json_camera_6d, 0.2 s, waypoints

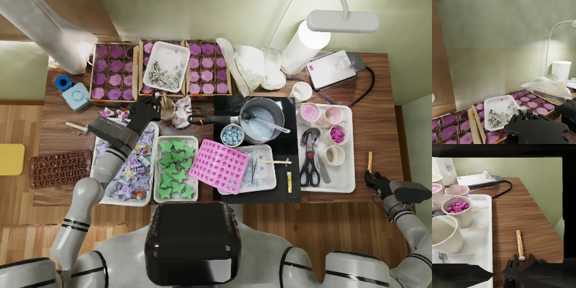R 576 114 905, 11 -49 87, 99 14 -4, 28. L -185 -141 763, 38 -80 46, 90 44 2, 12. Camera 896, 7 -16 -98
{"right": {"position": [0.576, 0.114, 0.905], "rotation": [0.101, -0.860, -0.500, 0.989, 0.141, -0.042], "gripper": 0.028}, "left": {"position": [-0.185, -0.141, 0.763], "rotation": [0.214, -0.404, -0.890, 0.898, 0.440, 0.017], "gripper": 0.012}}

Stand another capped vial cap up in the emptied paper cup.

{"right": {"position": [0.580, 0.098, 0.918], "rotation": [0.110, -0.855, -0.507, 0.988, 0.151, -0.040], "gripper": 0.003}, "left": {"position": [-0.182, -0.132, 0.792], "rotation": [0.155, -0.415, -0.896, 0.909, 0.415, -0.035], "gripper": 0.000}}
